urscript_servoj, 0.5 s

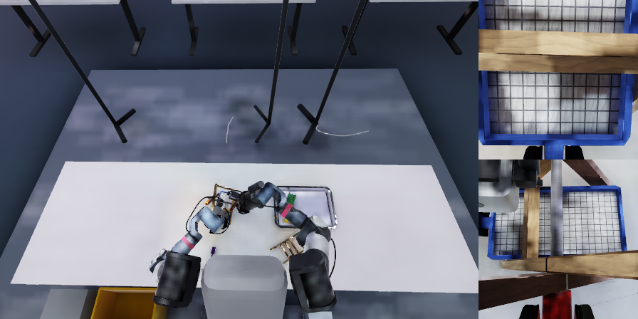R joints -61 -30 42 -85 -57 66 -115, 395 27 119, 12 49 -86, 97 -25 -1, 22. L joints -28 29 -28 -109 19 85 61, 320 141 50, 25 -7 -97, -24 -97 1, 12. Camera -103 4 1400, 53 2 -85, 2 -100 -1
servoj([-1.0580, -0.5155, 0.7311, -1.4861, -1.0004, 1.1551, -2.0029]) # right
rq_move(133) # right
servoj([-0.4922, 0.5012, -0.4850, -1.9107, 0.3250, 1.4915, 1.0730]) # left
rq_move(188) # left

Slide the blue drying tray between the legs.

servoj([-1.0618, -0.5111, 0.7315, -1.4800, -1.0004, 1.1555, -2.0014]) # right
rq_move(255) # right
servoj([-0.5034, 0.4968, -0.4870, -1.8807, 0.3275, 1.4843, 1.0853]) # left
rq_move(255) # left
